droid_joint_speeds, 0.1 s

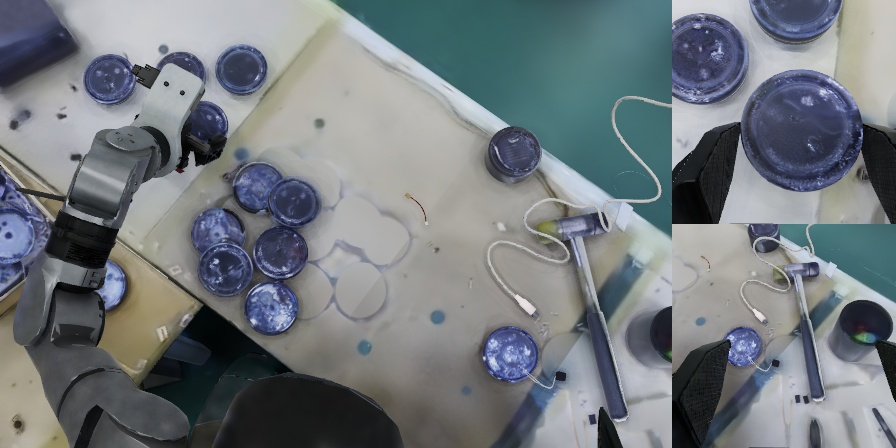R joints 25 -40 -72 -45 31 70 69, 165 -281 189, 76 31 -57, 36 -93 -3, 82. L joints -33 49 -3 8 -34 68 -20, 346 252 42, 56 -16 -82, -21 -98 4, 64. Camera 91 1 973, 20 6 -98, 30 -95 0

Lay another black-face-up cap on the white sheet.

[0.00, 0.00, 0.00, 0.00, 0.00, 0.00, 0.00, 0.00, -0.01, -0.12, -0.12, 0.31, 0.14, -0.29, -0.05, 0.52]
